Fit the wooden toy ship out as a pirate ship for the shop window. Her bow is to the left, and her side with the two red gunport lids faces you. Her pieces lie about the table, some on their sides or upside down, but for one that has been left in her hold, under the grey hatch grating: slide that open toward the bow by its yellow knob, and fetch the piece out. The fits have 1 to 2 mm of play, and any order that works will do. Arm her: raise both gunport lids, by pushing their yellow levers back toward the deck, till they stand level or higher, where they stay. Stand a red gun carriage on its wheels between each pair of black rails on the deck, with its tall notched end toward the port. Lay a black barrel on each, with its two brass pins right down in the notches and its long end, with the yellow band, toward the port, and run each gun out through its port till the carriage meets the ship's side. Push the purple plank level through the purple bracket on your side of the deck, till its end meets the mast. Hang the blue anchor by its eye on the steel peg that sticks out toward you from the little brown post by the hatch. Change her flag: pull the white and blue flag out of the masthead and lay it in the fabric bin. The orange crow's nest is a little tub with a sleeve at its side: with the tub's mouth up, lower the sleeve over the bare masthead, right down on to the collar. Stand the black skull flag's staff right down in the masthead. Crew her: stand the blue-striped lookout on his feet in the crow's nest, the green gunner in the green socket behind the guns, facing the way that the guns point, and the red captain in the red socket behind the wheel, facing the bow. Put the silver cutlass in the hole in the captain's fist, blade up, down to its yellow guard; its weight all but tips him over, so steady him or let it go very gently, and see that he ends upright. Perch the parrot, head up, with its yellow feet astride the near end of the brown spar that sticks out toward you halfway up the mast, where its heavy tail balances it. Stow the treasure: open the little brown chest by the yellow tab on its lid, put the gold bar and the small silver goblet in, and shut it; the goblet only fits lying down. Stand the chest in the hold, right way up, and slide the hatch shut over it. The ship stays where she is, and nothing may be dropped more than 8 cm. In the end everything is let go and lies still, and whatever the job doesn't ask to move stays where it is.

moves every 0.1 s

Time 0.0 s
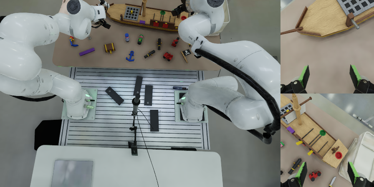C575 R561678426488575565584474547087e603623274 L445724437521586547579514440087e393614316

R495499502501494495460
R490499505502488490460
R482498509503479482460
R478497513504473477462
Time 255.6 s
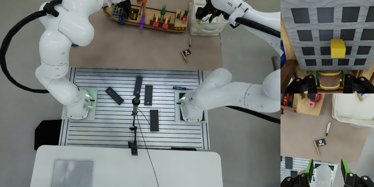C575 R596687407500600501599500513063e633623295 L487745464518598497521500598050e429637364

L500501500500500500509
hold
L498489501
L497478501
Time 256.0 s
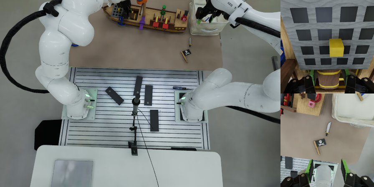C575 R596687407500600501599500513063e633623295 L487743464518598497521499598056e428636363

L494464500
L491460500
L478463505499500499500
L466469509499500497500
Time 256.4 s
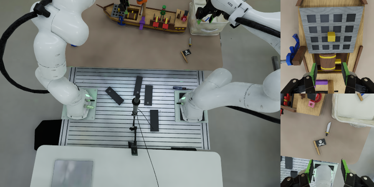C575 R596687407500600501599500513063e633623295 L483729465519598497521499598056e424632361

L459475510498500496500
L464477508498500495500
L477489505499501497500
L485500504499501498500
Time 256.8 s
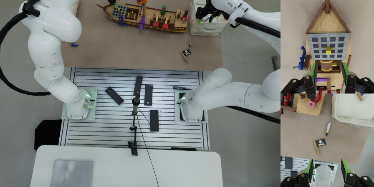C575 R596687407500600501599500513063e633623295 L467720470525597495521499598056e417629361

L497512500
L501516499
L502510499
L501502499
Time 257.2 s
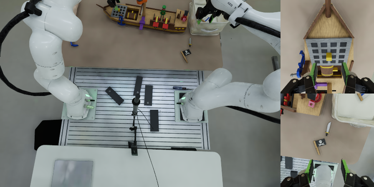C575 R596687407500600501599500513063e633623295 L467725470525597495522500598056e418630362

L500497500
hold
hold
hold
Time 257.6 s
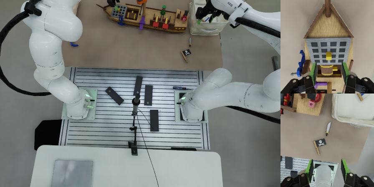C575 R596687407500600501599500513063e633623295 L467725470525597495522500598056e418630362

hold
L501506499500500500480
L503512498500500500480
L504517499501500500483
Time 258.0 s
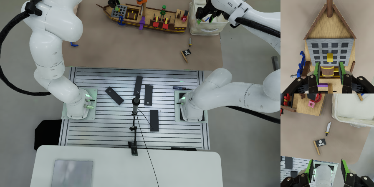C575 R596687407500600501599500513063e633623295 L468727469525597494522500598040e418630362

L504517501501500500493
L502513500
L502511501
L502508501
